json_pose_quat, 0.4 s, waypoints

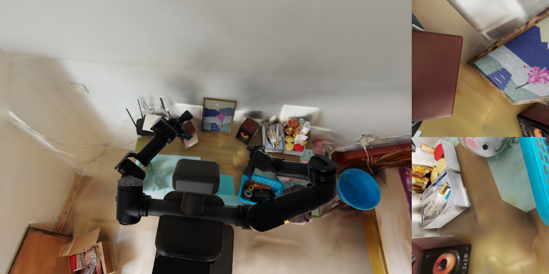R 430 -329 217, 50 -31 -81, 43 90 -8, 106. L 546 114 152, 35 -42 -84, -78 -63 -1, 91. Camera -147 -42 1446, 46 3 -89, 10 -99 2
{"right": {"position": [0.430, -0.329, 0.217], "rotation": [0.292, 0.201, 0.929, -0.104], "gripper": 0.106}, "left": {"position": [0.546, 0.114, 0.152], "rotation": [0.118, 0.866, -0.414, 0.256], "gripper": 0.091}}

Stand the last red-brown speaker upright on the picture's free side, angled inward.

{"right": {"rotation": [0.292, 0.201, 0.929, -0.105], "gripper": 0.107}, "left": {"position": [0.570, 0.116, 0.151], "rotation": [0.062, 0.933, -0.213, 0.285], "gripper": 0.072}}
